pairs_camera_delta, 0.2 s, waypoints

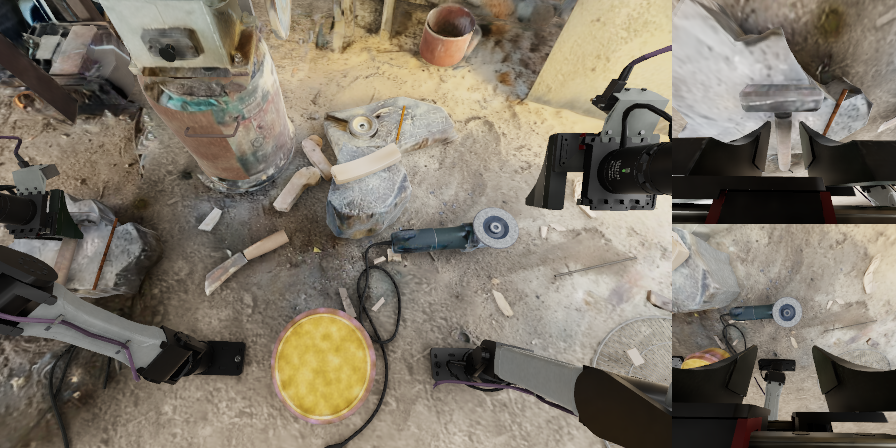R 358 -42 450, 0 -12 99, 100 1 0, 87. L -622 23 658, 9 14 99, 99 -7 -8, 45. Camera 704, -1 -35 -94

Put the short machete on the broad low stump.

R: position x=+0 y=+0 z=+0 | L: position x=+3 y=-3 z=+3 rotation rx=+0.4 ry=+0.6 rz=-0.1 grip=+1
